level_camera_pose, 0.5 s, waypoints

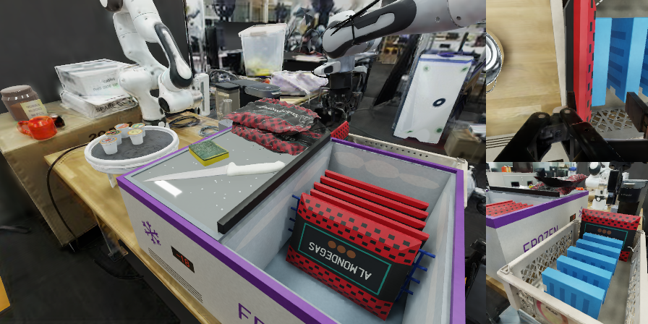R 368 310 852, 15 98 -13, 75 -20 -63, 54. Camera 553, -1 50 87, 100 1 0
R592577463515598487575480437054

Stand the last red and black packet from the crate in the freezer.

R590578466512599490577484438054
